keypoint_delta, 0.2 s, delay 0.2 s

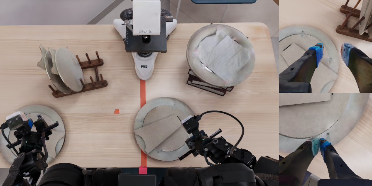R 168 949 167, -21 93 30, 83 1 56, 0. L -347 845 218, -26 58 77, 90 -15 41, 27. Camera 998, -1 94 34, 100 1 0

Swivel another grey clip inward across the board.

R514501502522500519528500508 L499502498496500499504498503
